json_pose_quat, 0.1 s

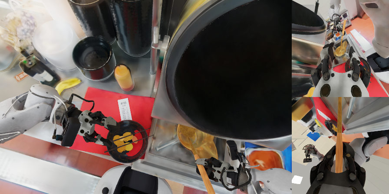R 267 -187 201, 5 73 -68, -62 -51 -59, 22. L 272 129 348, -14 -98 -13, -87 18 -46, 47. Camera 256 17 872, 30 9 -95, 27 -96 0
{"right": {"position": [0.267, -0.187, 0.201], "rotation": [0.383, -0.863, 0.310, 0.108], "gripper": 0.022}, "left": {"position": [0.272, 0.129, 0.348], "rotation": [0.382, 0.344, -0.668, 0.537], "gripper": 0.047}}

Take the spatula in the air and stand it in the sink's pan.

{"right": {"position": [0.283, -0.181, 0.182], "rotation": [0.328, -0.858, 0.391, 0.063], "gripper": 0.000}, "left": {"position": [0.272, 0.128, 0.348], "rotation": [0.382, 0.345, -0.668, 0.537], "gripper": 0.048}}
